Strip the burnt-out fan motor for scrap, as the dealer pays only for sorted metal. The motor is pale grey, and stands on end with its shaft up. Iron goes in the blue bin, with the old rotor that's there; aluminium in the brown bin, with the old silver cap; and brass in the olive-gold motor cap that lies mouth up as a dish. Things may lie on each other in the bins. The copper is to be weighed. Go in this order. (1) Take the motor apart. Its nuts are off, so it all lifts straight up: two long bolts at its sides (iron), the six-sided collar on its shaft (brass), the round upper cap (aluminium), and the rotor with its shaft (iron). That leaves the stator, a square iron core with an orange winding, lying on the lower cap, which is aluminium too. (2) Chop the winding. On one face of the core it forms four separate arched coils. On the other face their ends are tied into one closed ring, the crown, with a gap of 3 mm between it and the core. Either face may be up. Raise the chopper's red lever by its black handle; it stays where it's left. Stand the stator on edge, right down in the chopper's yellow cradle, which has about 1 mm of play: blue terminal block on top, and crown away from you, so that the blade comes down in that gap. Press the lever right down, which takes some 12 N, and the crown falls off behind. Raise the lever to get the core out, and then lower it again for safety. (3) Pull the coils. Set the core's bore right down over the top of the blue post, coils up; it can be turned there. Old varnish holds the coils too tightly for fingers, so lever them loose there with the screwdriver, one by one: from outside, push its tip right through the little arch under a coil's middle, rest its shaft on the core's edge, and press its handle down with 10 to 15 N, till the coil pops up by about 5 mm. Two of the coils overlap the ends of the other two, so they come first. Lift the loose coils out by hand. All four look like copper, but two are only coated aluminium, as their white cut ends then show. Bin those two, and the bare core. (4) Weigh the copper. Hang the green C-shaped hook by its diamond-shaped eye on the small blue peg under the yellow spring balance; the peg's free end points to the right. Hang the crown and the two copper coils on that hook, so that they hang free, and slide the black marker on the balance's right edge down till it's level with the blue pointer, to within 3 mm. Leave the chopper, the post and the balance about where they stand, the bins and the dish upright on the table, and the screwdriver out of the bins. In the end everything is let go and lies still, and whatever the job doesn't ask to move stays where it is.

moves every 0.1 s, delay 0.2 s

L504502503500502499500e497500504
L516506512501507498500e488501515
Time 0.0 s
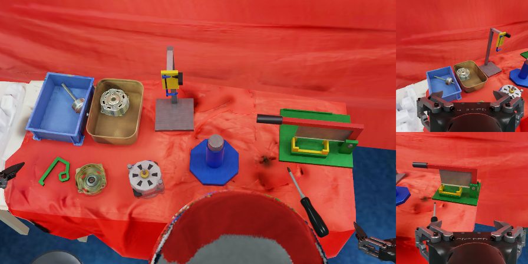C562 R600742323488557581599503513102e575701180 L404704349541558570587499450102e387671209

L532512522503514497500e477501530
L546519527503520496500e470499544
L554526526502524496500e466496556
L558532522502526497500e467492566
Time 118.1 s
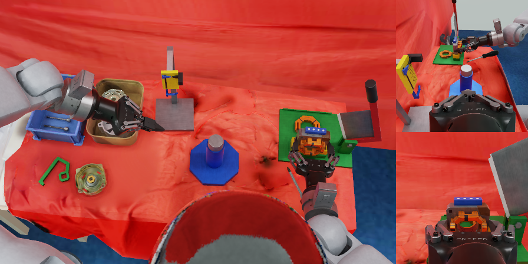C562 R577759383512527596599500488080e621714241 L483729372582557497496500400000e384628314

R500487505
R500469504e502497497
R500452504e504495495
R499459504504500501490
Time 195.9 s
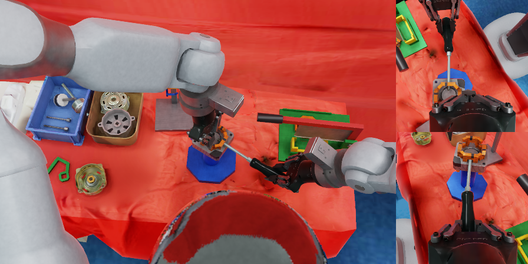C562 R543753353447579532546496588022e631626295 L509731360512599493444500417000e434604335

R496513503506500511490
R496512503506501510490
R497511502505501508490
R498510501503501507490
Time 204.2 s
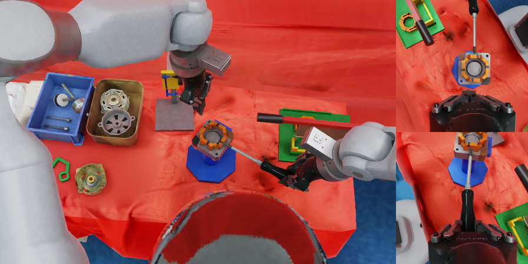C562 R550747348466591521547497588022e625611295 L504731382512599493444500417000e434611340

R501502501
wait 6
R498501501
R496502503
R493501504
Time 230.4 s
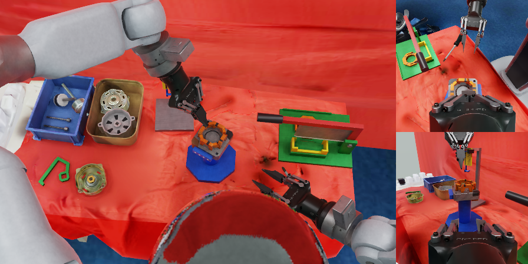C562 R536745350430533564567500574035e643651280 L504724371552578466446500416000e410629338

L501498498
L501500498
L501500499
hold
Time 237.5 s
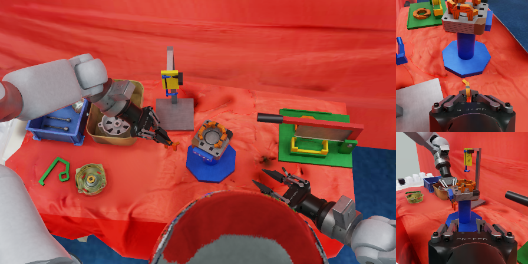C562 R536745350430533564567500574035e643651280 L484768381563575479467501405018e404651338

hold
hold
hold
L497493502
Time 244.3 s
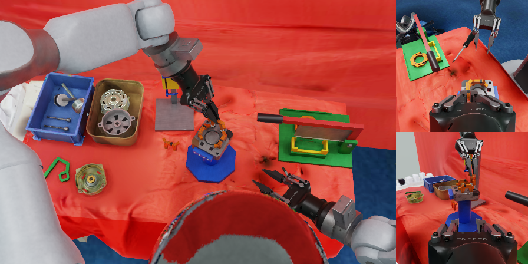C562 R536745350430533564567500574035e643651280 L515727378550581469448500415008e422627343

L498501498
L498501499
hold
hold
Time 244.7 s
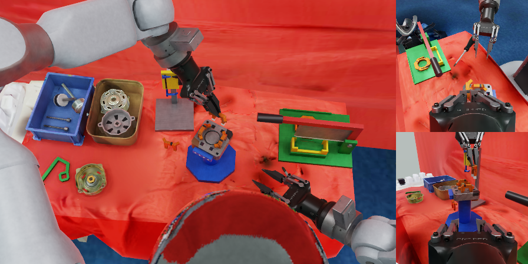C562 R536745350430533564567500574035e643651280 L515725378550581470448501415008e421625342

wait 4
L499498501501499500493e497497498
L495495503501495499493e493489493
L490489506502489499493e487478486
L482486508503484500493e481469478
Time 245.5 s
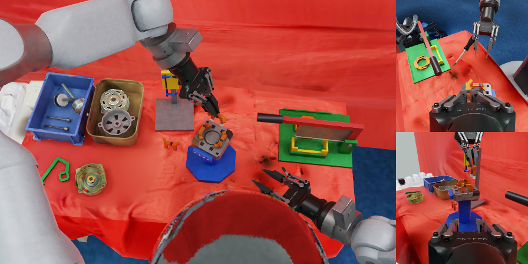C562 R536745350430533564567500574035e643651280 L514724378552581472451501413008e419622340

L475484507503480500493e477464471
L467485506503475500493e473463464
L459487503502472500493e471465457
L454491497501470499493e470469453
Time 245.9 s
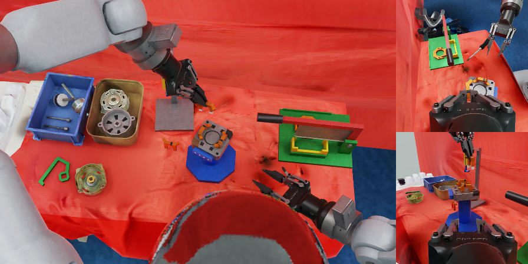C562 R536745350430533564567500574035e643651280 L504717384558581494481506402008e411610328

L451495492500469499493e470475451
L452499484498471499493e472481452
L457502479497473499493e475488455
L463506475496476499493e477493459
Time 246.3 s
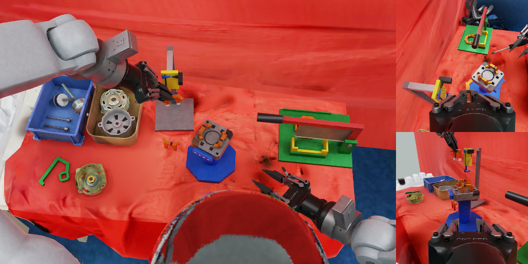C562 R536745350430533564567500574035e643651280 L483714384555580521527507404008e399599310

L472507473495481498493e481497466
L482507477496486499493e486500475
L490504486498492500493e492500485
L498501493e497500494
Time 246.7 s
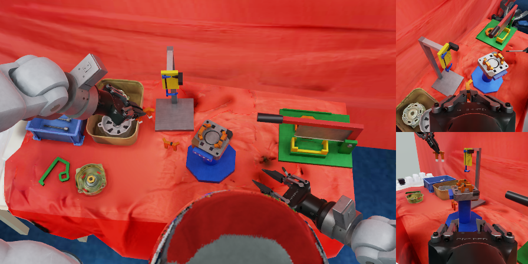C562 R536745350430533564567500574035e643651280 L470717375548581533555501416008e391597296

hold
hold
hold
hold
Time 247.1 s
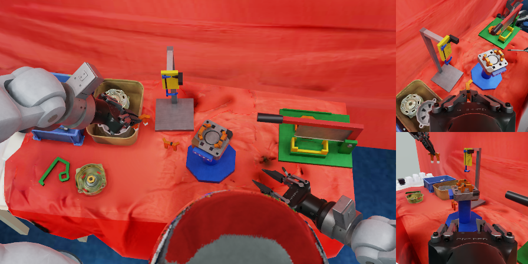C562 R536745350430533564567500574035e643651280 L470717373548582533556501417008e390597294

L500500505e500501502
L498504516501497500493e501504510
L495510531501493500493e503509521
L494516543501491500493e505515530
L492521553501489500493e506520537
L490527557501487500493e507526539
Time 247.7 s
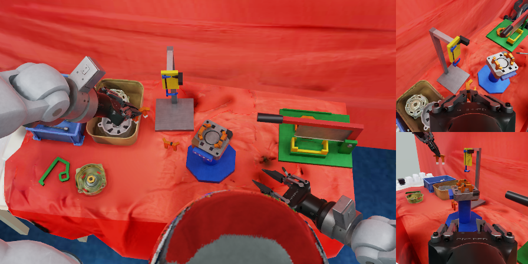C562 R536745350430533564567500574035e643651280 L469721384545581537563501422008e391601301

L488532558501486500493e507531539
L486535555500485500493e506535536
L483537550500484500493e505536531
L481537541500485500493e504535526
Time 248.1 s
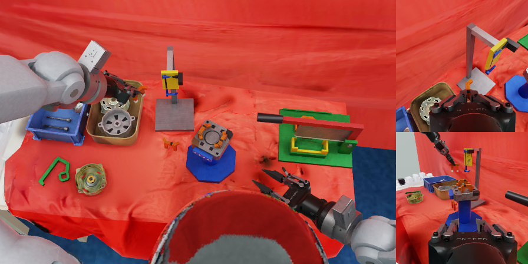C562 R536745350430533564567500574035e643651280 L464734406536581546577501436008e394613316

L482534532499487500493e503532520
L484526523499490500493e502525514
L489516515500494500493e501515507
L495507507e500506503
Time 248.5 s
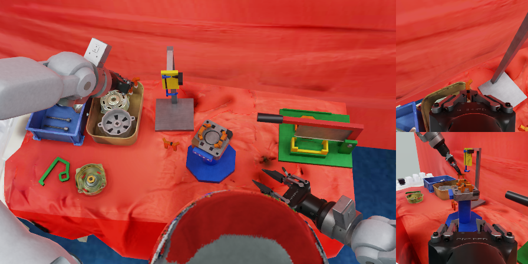C562 R536745350430533564567500574035e643651280 L457748419527582551588501452008e395624325

L499501503
hold
hold
hold
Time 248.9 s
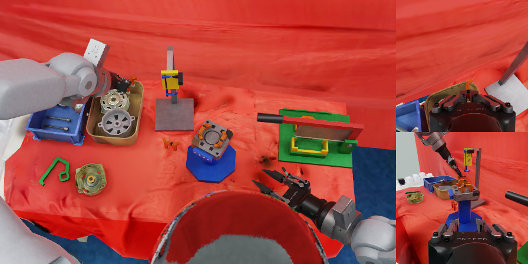C562 R536745350430533564567500574035e643651280 L456749420526582551589501454008e395627326

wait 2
L500512500
L500524500
L499531498
L500529500
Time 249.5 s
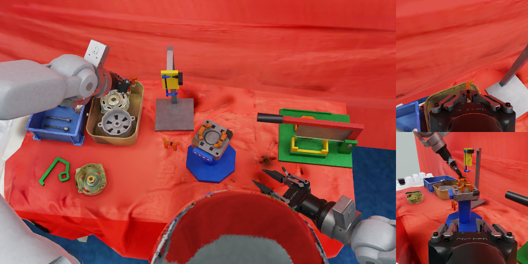C562 R536745350430533564567500574035e643651280 L456754421526581552589501454008e396629328

L500523501
L500517500
L500508501500500500515
L500502500500500500515
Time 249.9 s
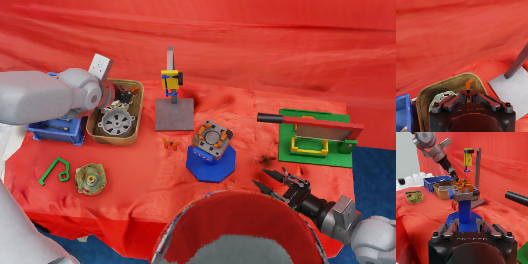C562 R536745350430533564567500574035e643651280 L456764421526581552589501454008e399634332

L501499501500500500512
hold
hold
hold
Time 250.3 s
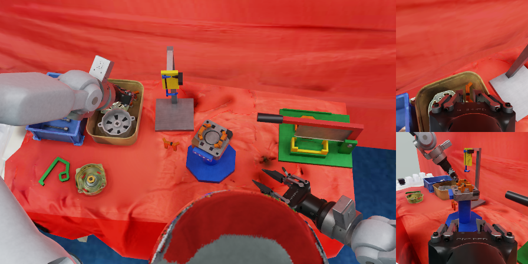C562 R536745350430533564567500574035e643651280 L456765421526582552589501454021e399634332

hold
L500488500
L500475500
L501458500
L501450498
L502468499
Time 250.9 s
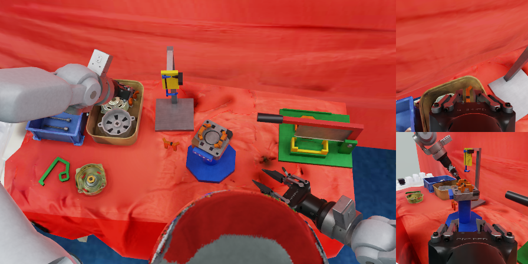C562 R536745350430533564567500574035e643651280 L456755421525582551589501454022e397631329

L502491499
L500502496
L500501498
L500501498
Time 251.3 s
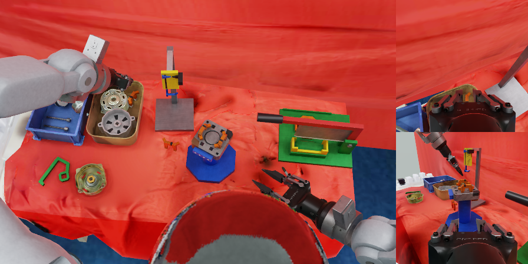C562 R536745350430533564567500574035e643651280 L456747421526581552589501454022e395626326

hold
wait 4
L502499495e497500497
L510496482e492500492
L523492465500501499500e487499486
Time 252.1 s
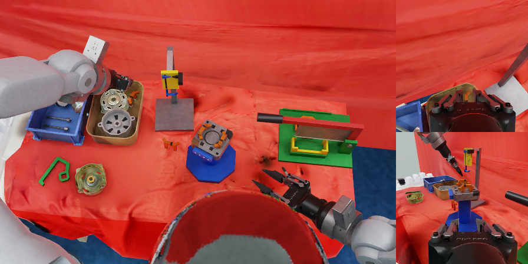C562 R536745350430533564567500574035e643651280 L456747420526582552589501455022e393626324

L534487450501502498500e483499482
L539482441502503497500e480501478
L541477436502504497500e480502477
L538475440502504498500e483503479
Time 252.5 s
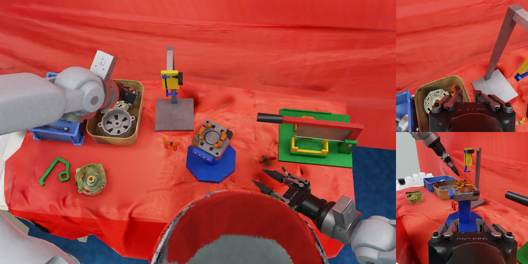C562 R536745350430533564567500574035e643651280 L465742403526580554589501455022e388626318

L531477450502504498500e487503484
L520485467501503498500e492502490
L509494486e497501496
L503498498
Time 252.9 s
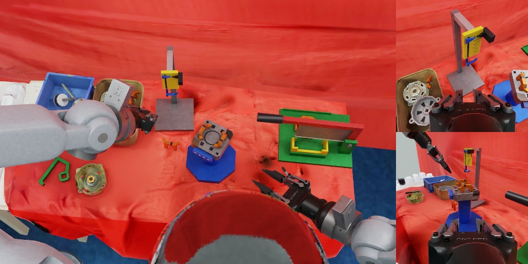C562 R536745350430533564567500574035e643651280 L477734384530578554587500451022e382627311

L501498501
L501499501
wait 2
L516495497502501500500e509497511
L551489483505502499500e529494535
L577489460505504498500e546496551
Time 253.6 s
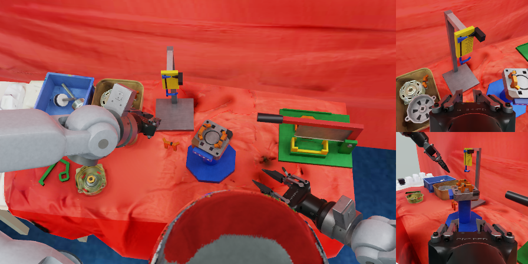C562 R536745350430533564567500574035e643651280 L479733384530577556587501451022e385627315

L566495453501505497500e540501542
L530500473499503498500e518502518
L506500494
hold
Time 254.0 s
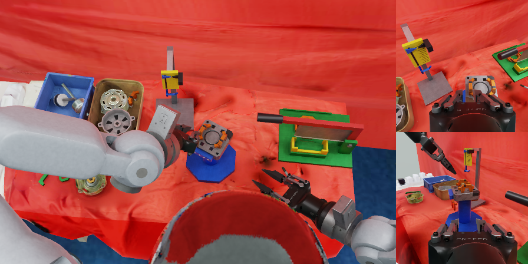C562 R536745350430533564567500574035e643651280 L502729371535574558586501448022e396626327

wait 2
L504507505
L506514510
L506514513
L505512512
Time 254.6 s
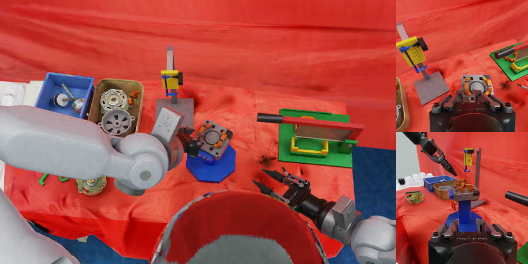C562 R536745350430533564567500574035e643651280 L503732372535574558585500448022e399627329

L505509510
L504509509
L502505506501500500479
L500501503500500500479
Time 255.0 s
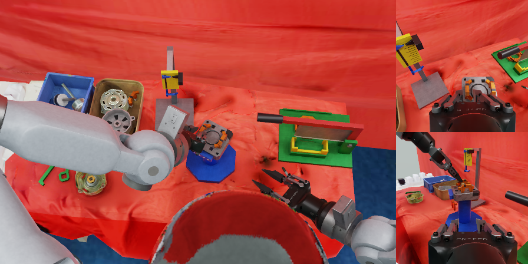C562 R536745350430533564567500574035e643651280 L505737376535574558586500448022e402629333

L500500501500500500488
L500501500500500500493
L500501500500500500493
L500501500500500500493
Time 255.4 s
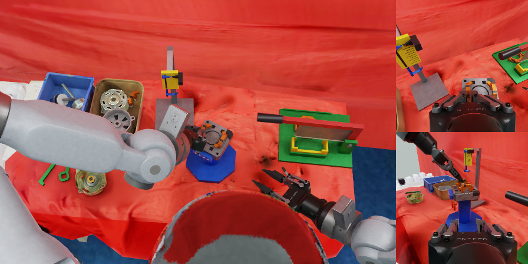C562 R536745350430533564567500574035e643651280 L505737377535574558586501448008e403628333

L499494500
L499487500
L500471501
L501459501
L502471501
L502490501
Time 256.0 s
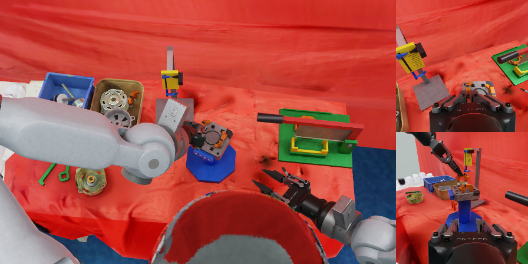C562 R536745350430533564567500574035e643651280 L505727376534575557586500449008e401626330

hold
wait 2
L498499503501501500493e497499498
L497496509503505500493e492499493
L494492517505509500493e485498486
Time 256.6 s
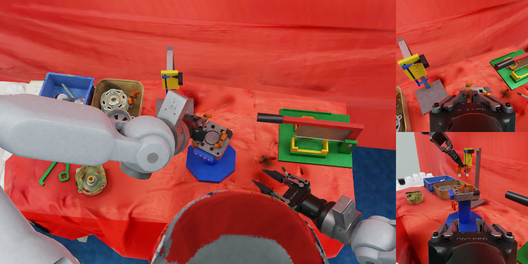C562 R536745350430533564567500574035e643651280 L505724377535574558585501448008e398623327

L487491523506511501493e480498481
L478494523506512503493e477499476
L469500519505513506493e475501474
L461507514503512508493e475503472
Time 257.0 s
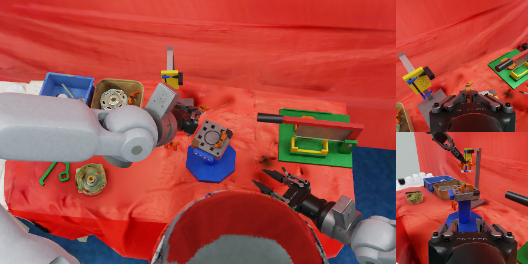C562 R536745350430533564567500574035e643651280 L501722383544570556574507433008e391623320

L454513508501511509493e477505472
L452517503499509510493e479507474
L455519499497506509493e483508478
L464515498497504507493e488506483
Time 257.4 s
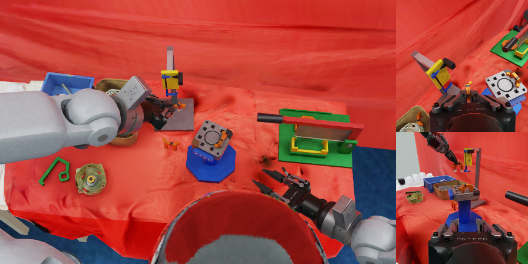C562 R536745350430533564567500574035e643651280 L484727385544575549559517421008e382625310

L476510499498502504493e493504489
L490503501e497502495
L497500502
L499498502
